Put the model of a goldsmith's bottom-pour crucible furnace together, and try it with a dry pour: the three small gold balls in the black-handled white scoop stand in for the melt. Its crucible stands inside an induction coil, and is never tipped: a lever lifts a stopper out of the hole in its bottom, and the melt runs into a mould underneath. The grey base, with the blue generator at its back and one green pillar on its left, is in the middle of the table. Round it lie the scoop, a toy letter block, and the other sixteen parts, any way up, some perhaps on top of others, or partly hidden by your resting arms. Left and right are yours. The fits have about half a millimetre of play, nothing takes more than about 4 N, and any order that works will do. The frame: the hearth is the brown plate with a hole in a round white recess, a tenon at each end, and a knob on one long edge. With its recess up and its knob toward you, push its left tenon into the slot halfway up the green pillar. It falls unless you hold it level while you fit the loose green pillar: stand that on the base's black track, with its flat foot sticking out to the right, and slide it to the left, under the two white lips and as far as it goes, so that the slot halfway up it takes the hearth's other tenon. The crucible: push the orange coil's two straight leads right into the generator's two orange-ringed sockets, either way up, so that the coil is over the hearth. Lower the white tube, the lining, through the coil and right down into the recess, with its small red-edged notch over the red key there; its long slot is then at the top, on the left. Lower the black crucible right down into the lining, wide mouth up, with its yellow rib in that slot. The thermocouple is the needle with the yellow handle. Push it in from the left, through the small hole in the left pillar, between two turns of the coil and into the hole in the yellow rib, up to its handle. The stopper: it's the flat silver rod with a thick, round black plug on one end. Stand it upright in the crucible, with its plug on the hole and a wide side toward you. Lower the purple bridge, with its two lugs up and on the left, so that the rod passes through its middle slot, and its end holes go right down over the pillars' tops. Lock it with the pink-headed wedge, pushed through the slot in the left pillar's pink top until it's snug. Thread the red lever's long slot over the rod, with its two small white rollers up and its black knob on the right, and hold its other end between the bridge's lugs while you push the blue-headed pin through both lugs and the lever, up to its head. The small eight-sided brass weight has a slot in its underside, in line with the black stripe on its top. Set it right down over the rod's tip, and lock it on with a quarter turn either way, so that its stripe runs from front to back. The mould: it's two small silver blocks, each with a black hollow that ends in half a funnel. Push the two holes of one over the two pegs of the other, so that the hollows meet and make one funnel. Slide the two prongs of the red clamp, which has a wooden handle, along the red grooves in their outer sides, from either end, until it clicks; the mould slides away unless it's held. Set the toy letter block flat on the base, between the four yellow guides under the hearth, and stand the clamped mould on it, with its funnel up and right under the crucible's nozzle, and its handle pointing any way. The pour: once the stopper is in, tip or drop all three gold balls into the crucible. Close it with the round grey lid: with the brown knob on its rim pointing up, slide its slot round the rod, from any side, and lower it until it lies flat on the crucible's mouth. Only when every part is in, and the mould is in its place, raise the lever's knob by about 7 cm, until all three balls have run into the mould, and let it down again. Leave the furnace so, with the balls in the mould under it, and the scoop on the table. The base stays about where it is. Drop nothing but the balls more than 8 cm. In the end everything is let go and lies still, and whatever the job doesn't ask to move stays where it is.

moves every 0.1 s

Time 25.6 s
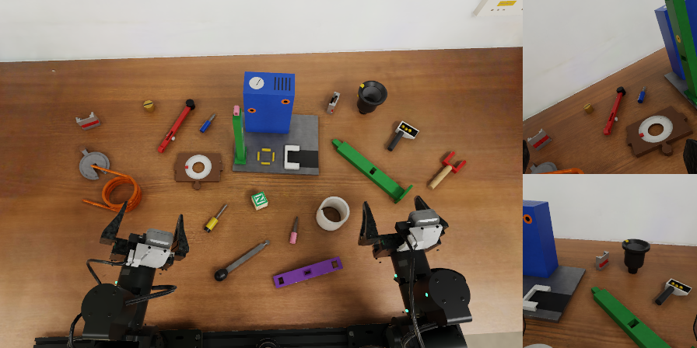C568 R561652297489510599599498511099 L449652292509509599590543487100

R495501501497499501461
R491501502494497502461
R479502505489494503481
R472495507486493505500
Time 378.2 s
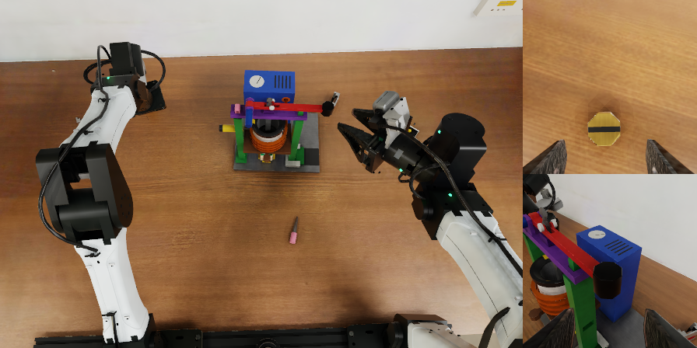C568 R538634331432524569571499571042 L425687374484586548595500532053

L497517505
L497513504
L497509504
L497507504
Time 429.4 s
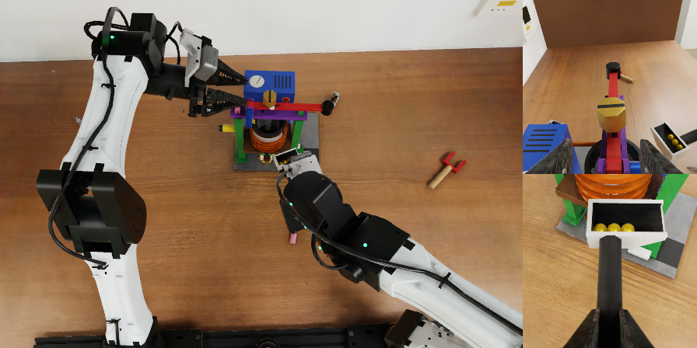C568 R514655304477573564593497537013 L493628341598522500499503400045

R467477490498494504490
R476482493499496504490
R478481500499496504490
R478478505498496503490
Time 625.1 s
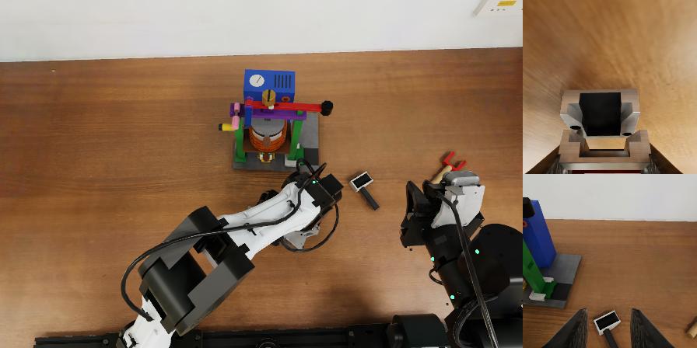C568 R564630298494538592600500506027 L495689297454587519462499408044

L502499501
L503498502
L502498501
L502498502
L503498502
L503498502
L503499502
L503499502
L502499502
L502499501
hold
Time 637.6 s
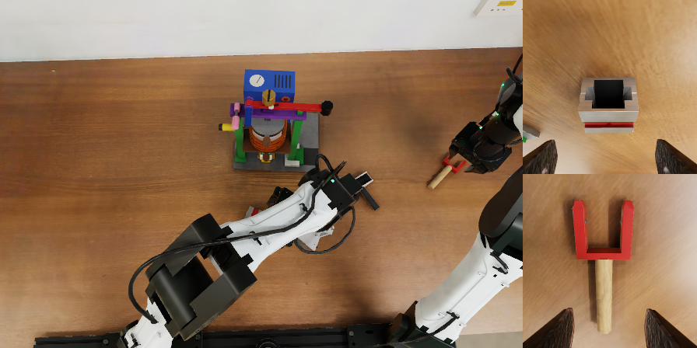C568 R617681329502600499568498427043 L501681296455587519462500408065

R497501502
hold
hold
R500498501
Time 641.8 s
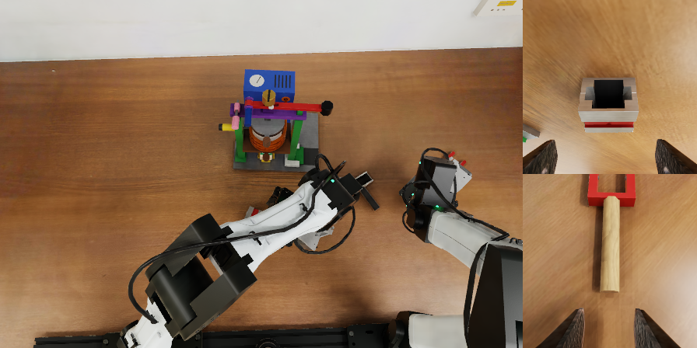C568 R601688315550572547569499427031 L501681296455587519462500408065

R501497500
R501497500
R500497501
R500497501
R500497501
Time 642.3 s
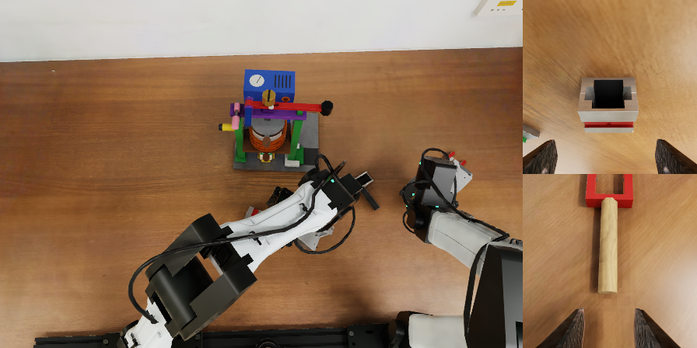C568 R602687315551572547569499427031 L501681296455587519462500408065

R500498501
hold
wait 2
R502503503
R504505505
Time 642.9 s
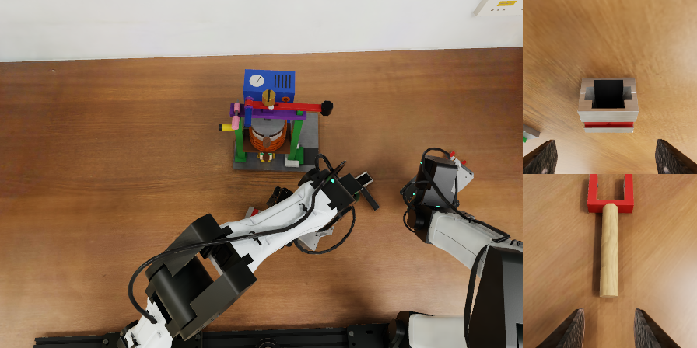C568 R602686316551571548568500427031 L501681296455587519462500408065

R507511507
R507516507
R506518507498499501500
R504514509
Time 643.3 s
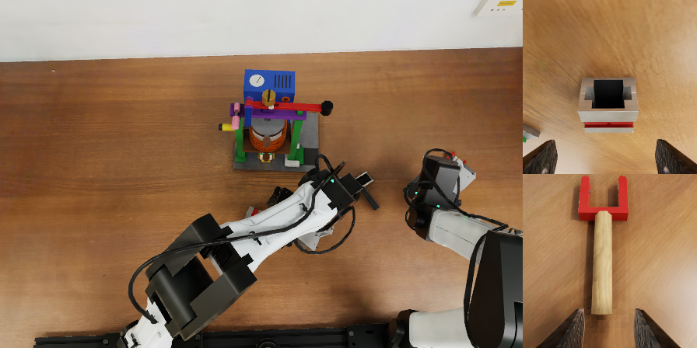C568 R605689317553569548567500426031 L501681296455587519462500408065

R502512509
R501513508498498502500
R502512509498498502500
R502511510
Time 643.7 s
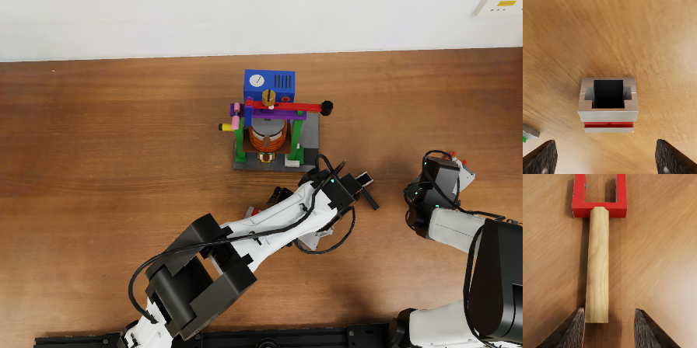C568 R606692318553570547567499426031 L501681296455587519462500408065

R502508512
R501507512
R500504512
R499503511
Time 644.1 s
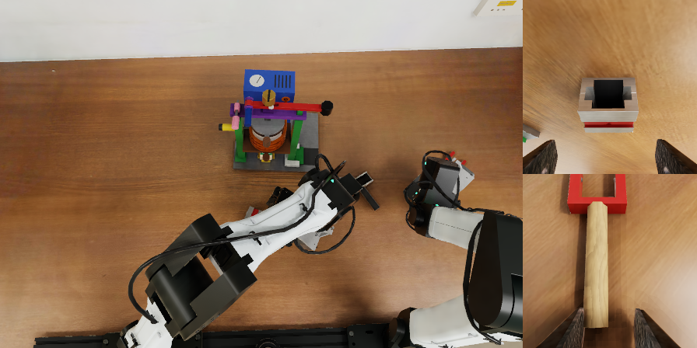C568 R607693318553571547567498426031 L501681296455587519462500408065

R499502511
R499502511
R499503511
R499502508
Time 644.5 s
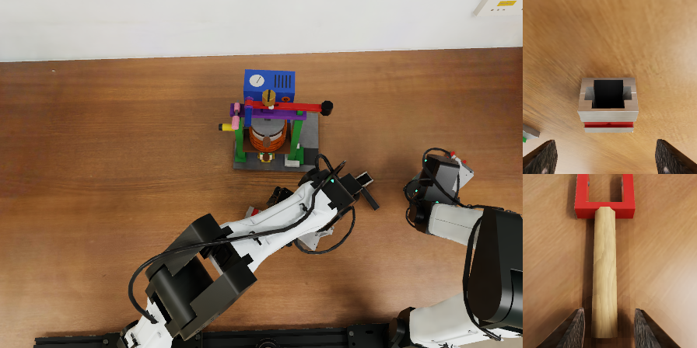C568 R607694320552571548568499427031 L501681296455587519462500408065

R499502504500499501469
R500501502500500501469
R500500501500500500488
R500500501500500500488
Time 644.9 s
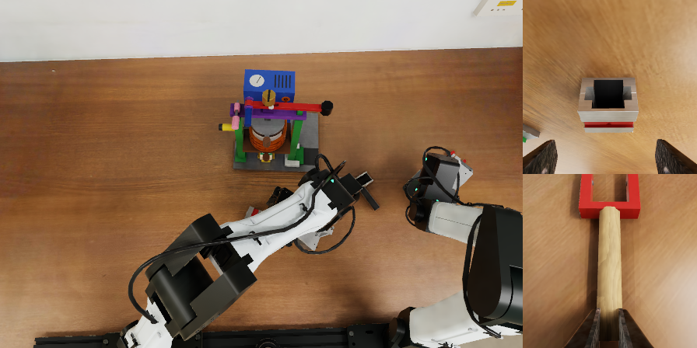C568 R607694321551571548569500427013 L501681296455587519462500408065

R500500500500500500488
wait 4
R500495499 L500500500501498498507
R500490499 L499500501503495496507
R502475499 L498499501505490492500
R503461498503499500490 L499497501508486489500
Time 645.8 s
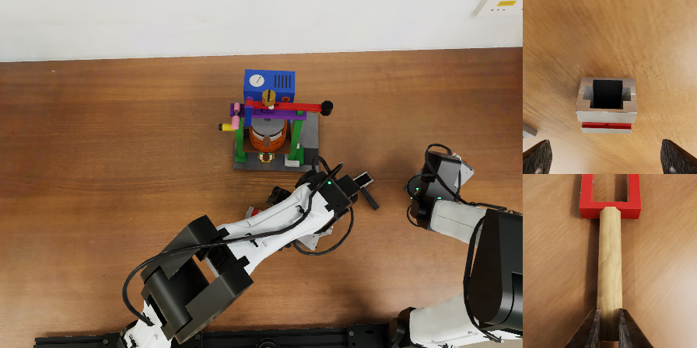C568 R607692319550574545569498427013 L501681296457588521465505406071

R508449500508498498490 L498497500508484488500
R511443503512497497490 L499498499507483488500
R511448501510496497490 L499500498505485489500
R510451497510495496490 L500501497504485489500
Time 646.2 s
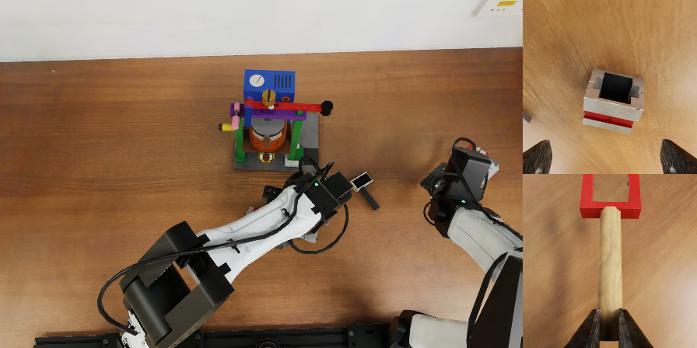C568 R611678319551568552569503428013 L500680296463590523479517404071

R509451496510494495490 L500501497504485489500
R508451493510493495490 L500500498505485488500
R506453489509493494490 L500500498504485488500
R504454487509493493490 L500499498504485488500
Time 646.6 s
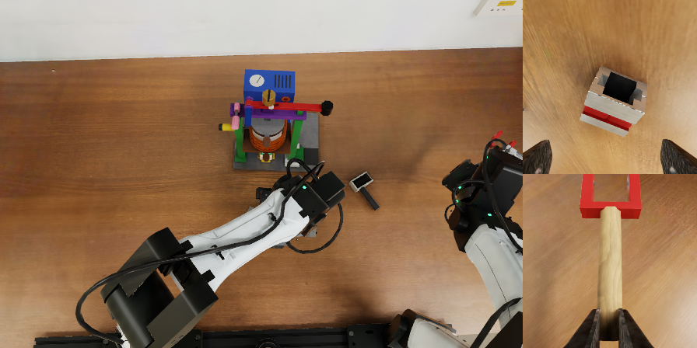C568 R615662316553559561572507431013 L499680296469592525494524403071

R503456486508493493490 L500500498504485488500
R501459482507493492490 L500501497504485488500
R499460481507493491490 L500500498503485488500
R498460480508492491490 L500500498503485488500
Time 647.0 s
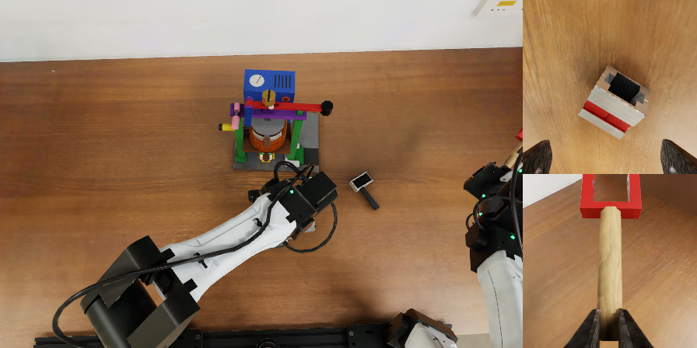C568 R618647311555548569575507435013 L498679295476593527510530405071

R495463478507493490490 L501500498503485488500
R493467477505493489490 L501501497503485488500
R491471478504493489490 L501501498503485488500
R491479480503494491490 L500500498503483486500
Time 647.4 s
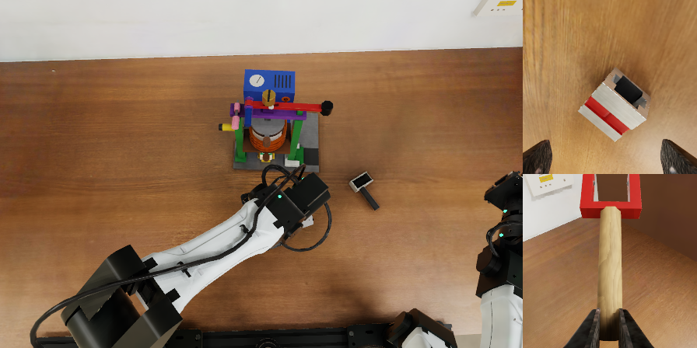C568 R618633304557534574578504438013 L497679295482594530526534409071

R490486483502494492490 L499499498503481484500
R491496489500495496490 L499499497503480483500
R492505494498496498490 L500499497503480482500
R494511498497497500490 L500500497503480482500
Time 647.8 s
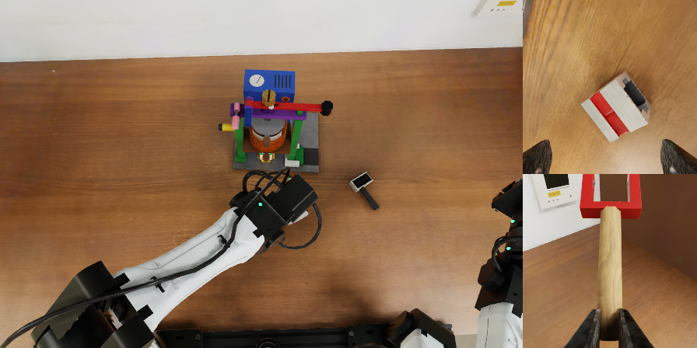C568 R617628301557529577580500440013 L496678295492594534547533419071

R495511498 L499500496502480482500
R496511498 L499500496502480482500
R496511498 L499500496501480482500
R496509498 L500500497501480481500
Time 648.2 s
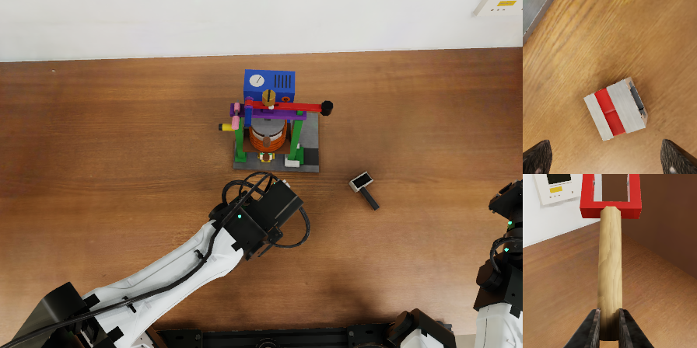C568 R616630301556530577581499441013 L495677294502592539567528431071

R497505498 L500501497501480481500
R498502499 L500501496500480481500
L499500496499481480500
L499501497499481480500
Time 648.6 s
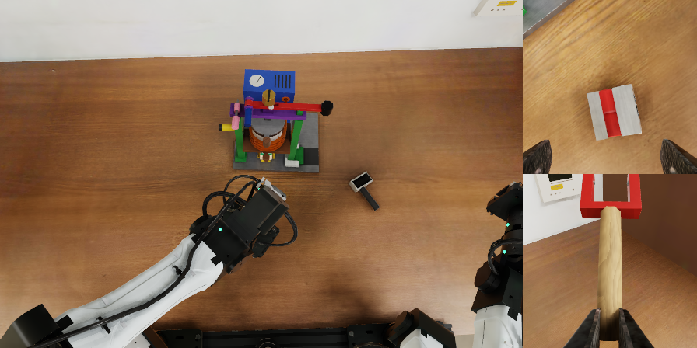C568 R616630301556530577581499442013 L494676294511589544583516447071

L500502497499482481500
L502507499498487485500
L503511501497491490500
L504512502497494493500
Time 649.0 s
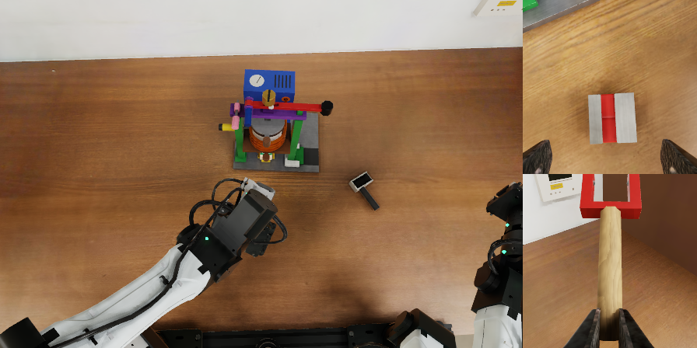C568 R616630301556531577581499442013 L494677294518586548591504459071

L504513502497496495500
L503515502496498497500
L502517502496499499500
L502518501496500500500
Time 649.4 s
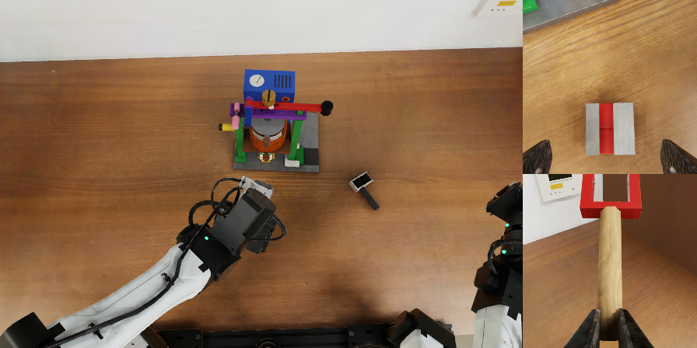C568 R616630301556531577581499442013 L495678296520585549592501461071

L502516500496500501500
L501513499496500501500
L502511499496500500500
L502510499497500500500
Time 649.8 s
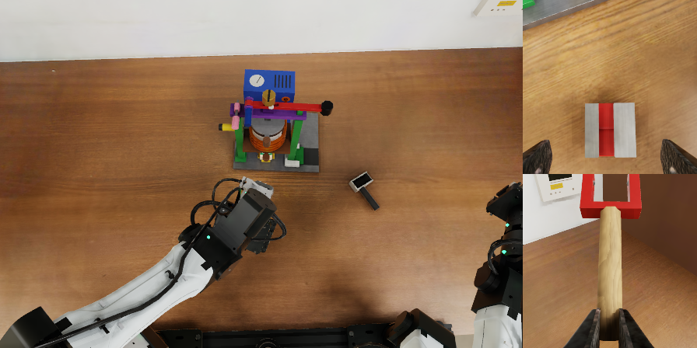C568 R616630301556531577581499442013 L495680296520585549592501461071

L502510499497500500500
L502510499496500500500
L501508498497500500500
L501504499
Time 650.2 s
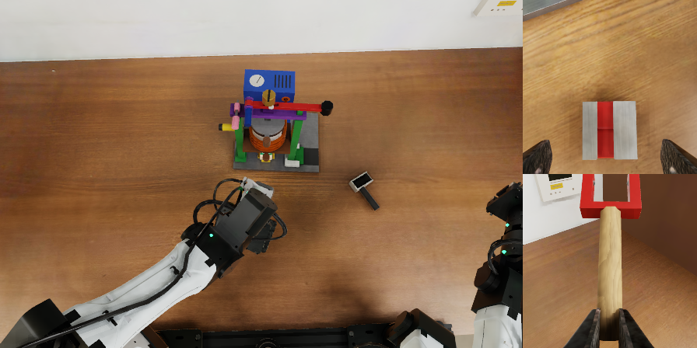C568 R616630301556531577581499442013 L495682296519586547592501461071

hold
hold
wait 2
L501505503
L502509506
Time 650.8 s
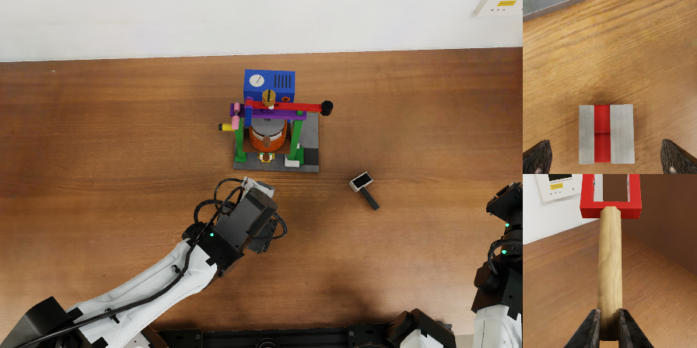C568 R616630301556531577581499442013 L495683296520586547592500462071

L503515508
L503517508
L502517507
L501513505
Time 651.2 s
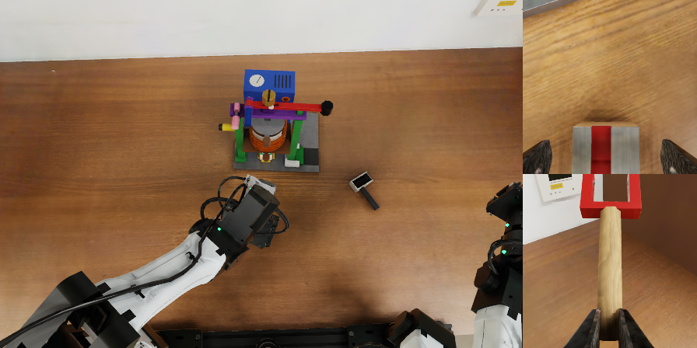C568 R616630301556531577581499442013 L497688299519586547593499463071

L501511504
L502508504
L502508504
L502507504
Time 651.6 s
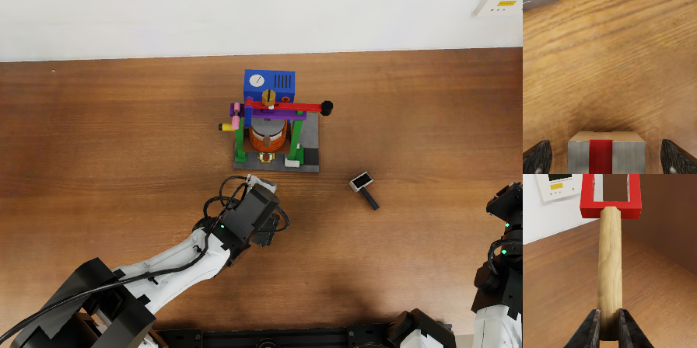C568 R616630301556531577581499442013 L497691301519587546593499463071

L502507504
L502505504
L502503504
L501501503
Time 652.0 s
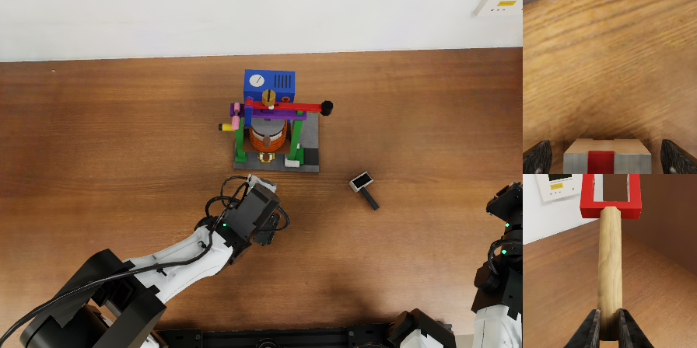C568 R616630301556531577581499442013 L497694301519587546593499464071

L502499502
L502498502
L502498502
L502498502
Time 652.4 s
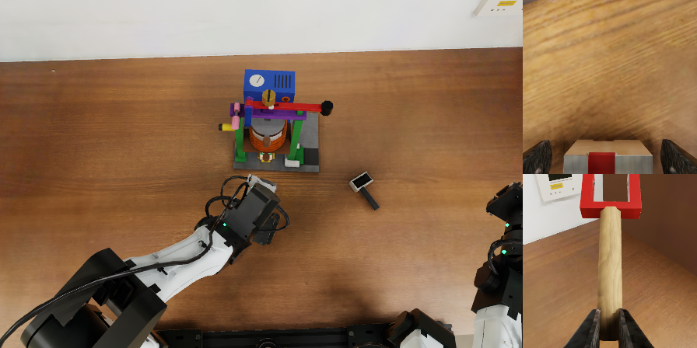C568 R616630301556531577581499442013 L497694302519587546593499463071

L502498502
L502498502501501501460
L502498502501501500460
L502498502501500500460
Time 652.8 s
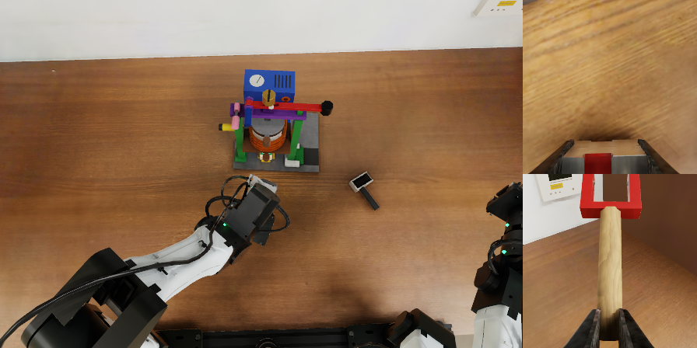C568 R616630301556531577581499442013 L497694301519587546592500462042

L502498501500500500460
L502498502500500500460
L502498502500500499460
L502498502
L501498501
L501498501
L501498501
L501498501
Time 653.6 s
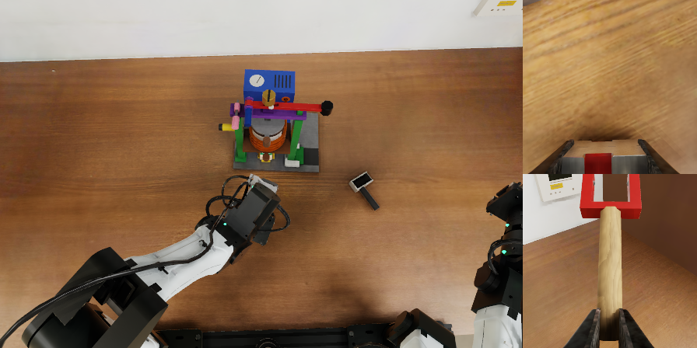C568 R616630301556531577581499442013 L497694302519587546592500461042

L501498501
hold
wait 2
R492501503502497502490 L500494500
R484501506504495504490 L500489500
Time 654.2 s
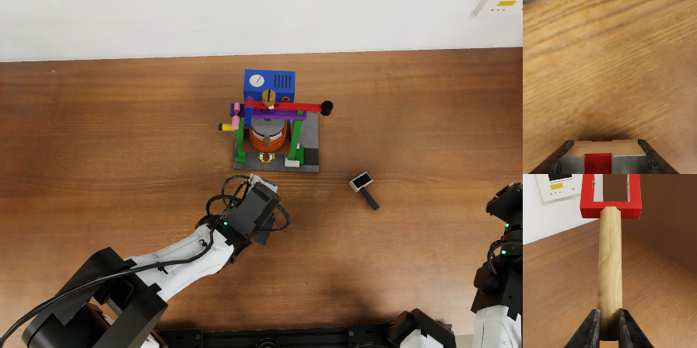C568 R616630300556531577581499442013 L498694301519587545592500461042

R470502510506492507490 L502479502501499498490
R460502514508489510490 L505470504503498496490
R464503511507490510490 L507467506504498494490
R464504509507490511490 L512468507505495490490
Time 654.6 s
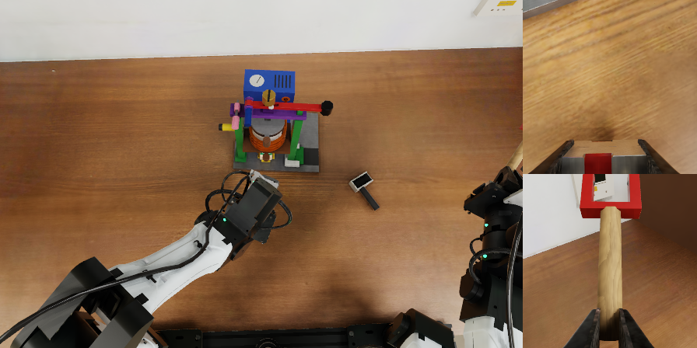C568 R605631304545528585587508452013 L497689301518588544592500461042

R461505508507489513490 L515473506504493486490
R463504507506490512490 L514477505503492486490
R462506505505490514490 L517476506503492483490
R460508504504490515490 L520474506503491481490
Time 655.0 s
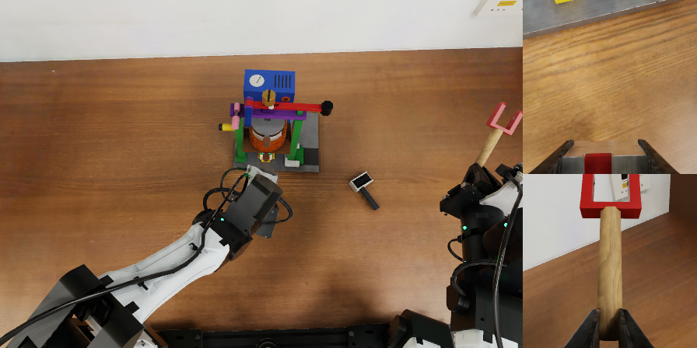C568 R591632306528527592591522465013 L501684304525584548594490468042

R465508502503491514490 L519476505502492482490
R467512500500494514490 L519476503501492481490
R466516498496495515490 L520475503501492480490
R468518498495496514490 L519474502501492481490
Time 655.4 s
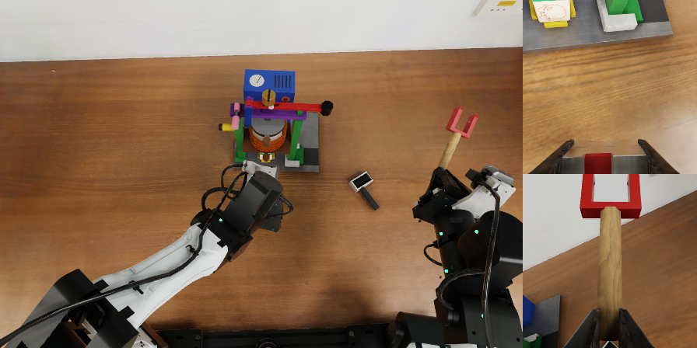C568 R579635306514531594591533475013 L505680306533579551594477475042

R471517495495498513490 L518475500500493481490
R471519492493499513490 L518475500500493481490
R470520490492499513490 L518474500500493480490
R472519488492499512490 L517475499499494481490
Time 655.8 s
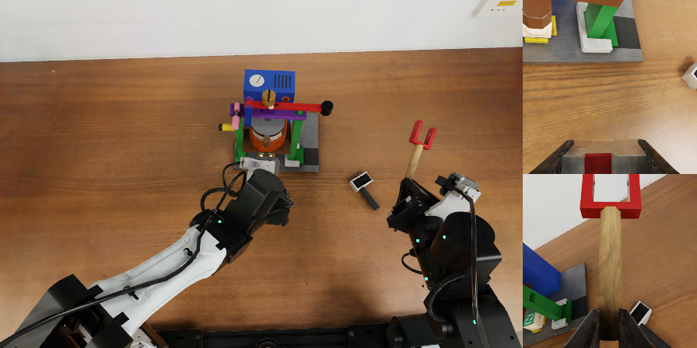C568 R565643303501542591588543480013 L510674308543572555590460482042

R473518485492500511490 L517477498498494481490
R473518483491500510490 L516478497497495481490
R474518480492500508490 L517479497497495480490
R477517478492501507490 L516480498496496480490
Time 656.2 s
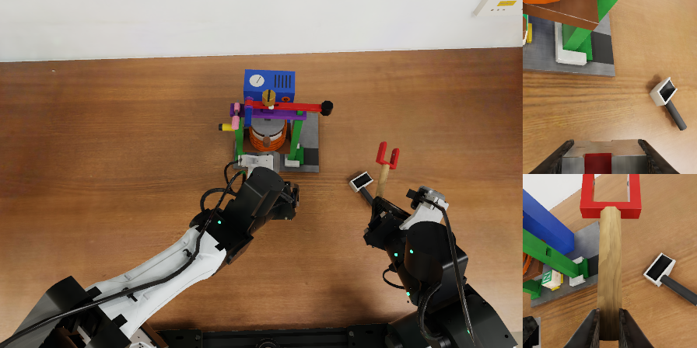C568 R553650295490553584586547481013 L515669309551564557582444488042

R479515477493501506490 L515483497495496481490
R482515475493501505490 L514486497494496481490
R484513473494501504490 L514487497493496481490
R486512472495501503490 L513491497492497482490
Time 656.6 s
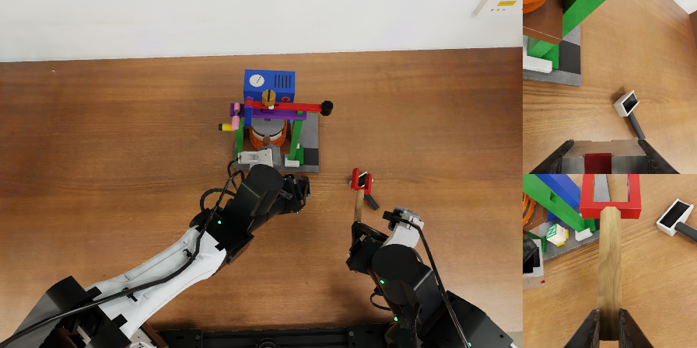C568 R544657284481562576587547483013 L520663311561555558571429493042

R489509470498500502490 L513494496491498482490
R493506469501499502490 L513495496490498482490
R497501476504501503490 L511500495490499485490
R497496481507499505490 L508503494491499487490
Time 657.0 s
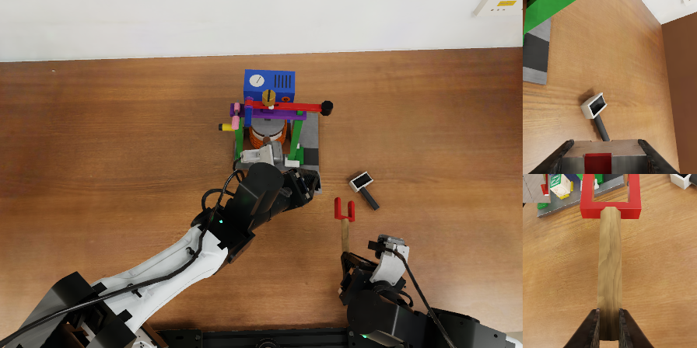C568 R539661271474566570590544493013 L525659311569546557557418498042

R495492482509497507490 L507503494492500489490
R488490490507497507490 L503507493493500493490
R483489500505501508490 L500510493493500497490
R483491504503502505490 L498511494495500499490
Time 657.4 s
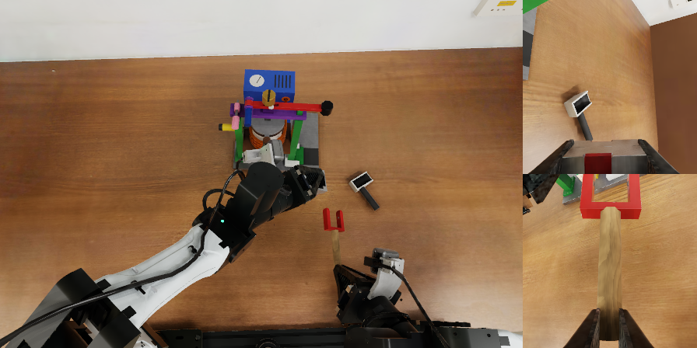C568 R534660267464562570587550500013 L527657311572542555550414501042

R485495503502500500490 L498511494496500500490
R489496502501499499490 L498511494496500500490
R490495503 L498511494497500500490
R490494503501498500490 L498511494497500500490
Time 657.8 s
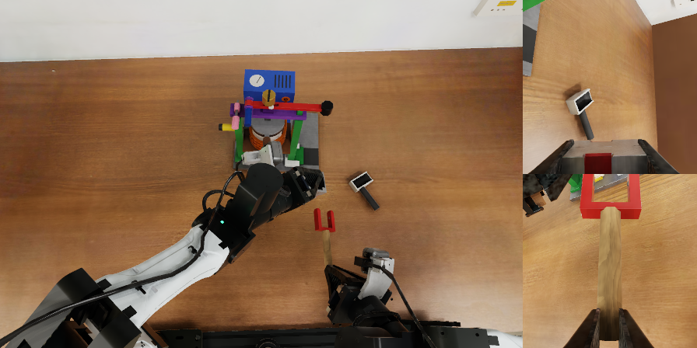C568 R531660266462562569586551501013 L526659311571543555550414503042

R490494504 L498507496
R490494504501498499490 L500502499
R490495504 L500499500
R491494504501498499490
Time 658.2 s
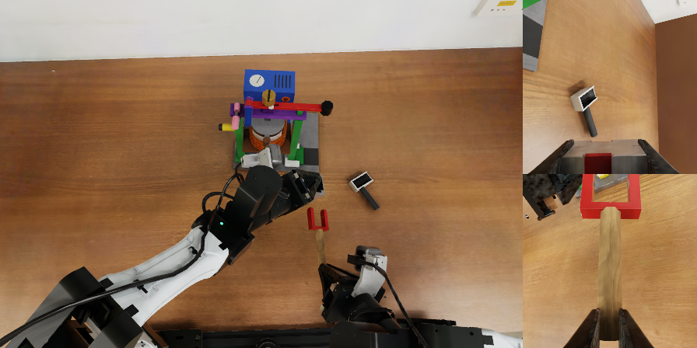C568 R528660267461562568586551502013 L526660310572544554550414504042

R494493503
R496493503
R497493503
R498492504
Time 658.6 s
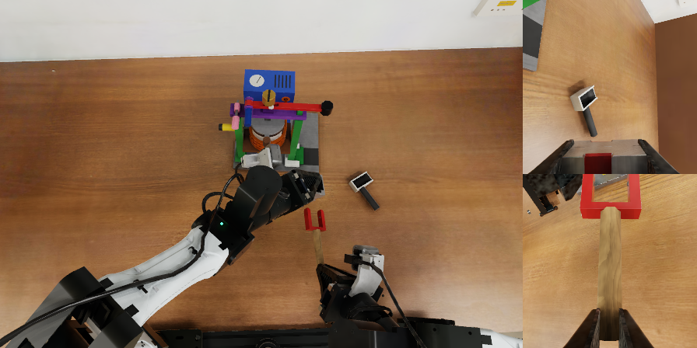C568 R527660267460563567586551503013 L526660310572544554550414504042

R498492504
R498492504
R497492503
R498493502
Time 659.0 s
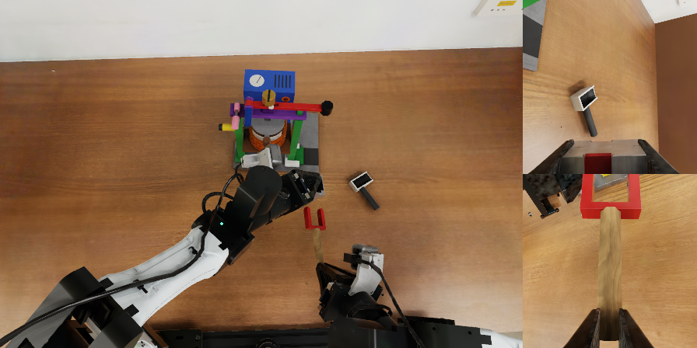C568 R527659267460563567586550504013 L526660310572544554550414504042

R498494502
R499496502
R500497501
R501498501
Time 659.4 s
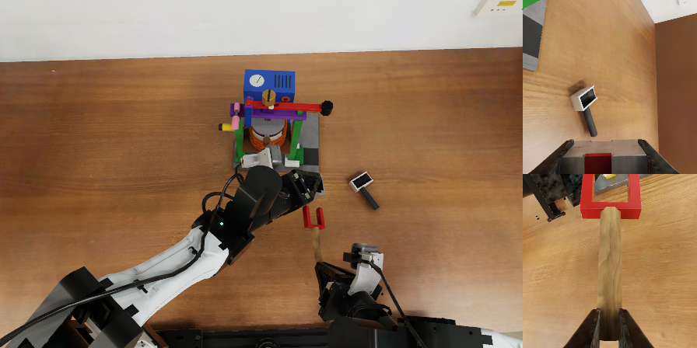C568 R526658268460562567586551504013 L526660310572544554550414504042

hold
hold
hold
hold
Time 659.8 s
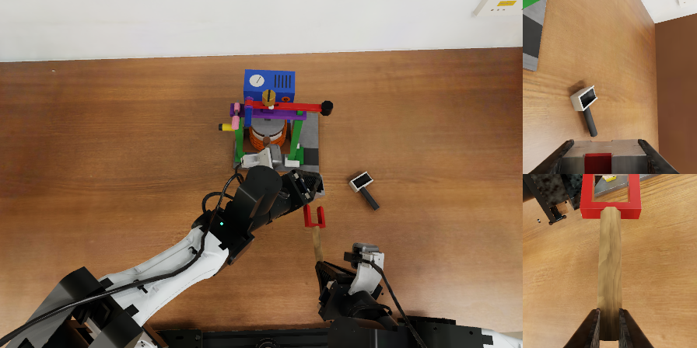C568 R526658268460561568586551504013 L526660310572544554550414504042

hold
R500501501
R500501503
R500501506499499499490
R499501507
R498503504499496499490
